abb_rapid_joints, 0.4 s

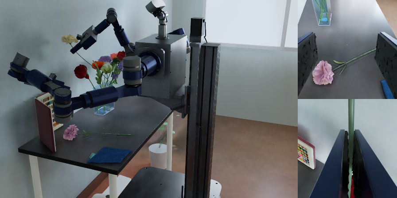R joints -23 106 63 -92 3 108 3, 616 -32 452, 76 19 -62, 43 -86 26, 2. L joints 1 31 -15 -76 -147 86 73, 456 310 345, -9 -88 -46, -100 9 1, 51. Torso joints 507. Base. Camera -493 1564 844, 35 -87 -34, -93 -37 0
T_ROB_R: MoveAbsJ [-23.1,106.0,63.2,-91.8,3.4,108.0,2.8], vmax, fine, tool0;
T_ROB_R: g_MoveTo 2.5;
T_ROB_L: MoveAbsJ [1.5,31.1,-14.9,-76.0,-146.7,86.4,72.6], vmax, fine, tool0;
T_ROB_L: g_MoveTo 51.1;
Set_torso [507.2];
Set_base [0.0,0.0,0.0];

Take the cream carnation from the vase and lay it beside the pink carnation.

T_ROB_R: MoveAbsJ [-23.5,107.6,62.0,-90.7,2.7,110.1,4.0], vmax, fine, tool0;
T_ROB_R: g_MoveTo 0.0;
T_ROB_L: g_MoveTo 51.8;
